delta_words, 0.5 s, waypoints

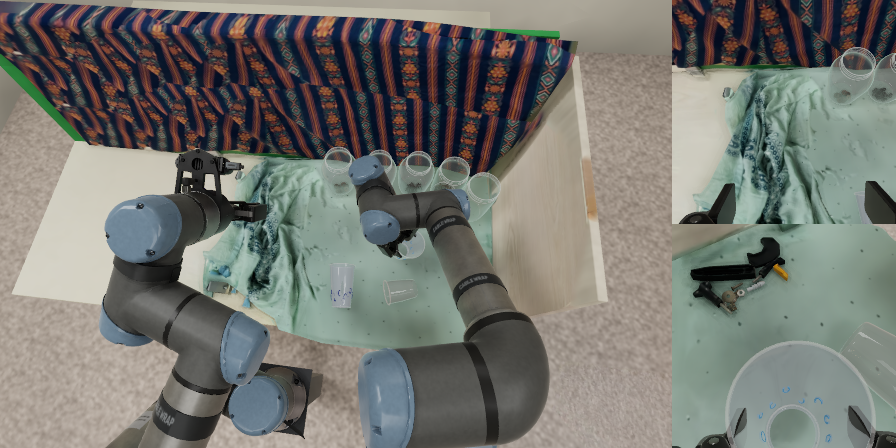R 132 995 307, 37 89 -28, -60 -1 -80, 71. L -237 664 291, 5 88 47, 99 0 -11, 87. Camera 1097, -6 93 35, 100 6 0

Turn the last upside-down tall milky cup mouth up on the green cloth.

R right 5 down 4 near 1 tipnear 3 tipright 5 close 1 L open 1
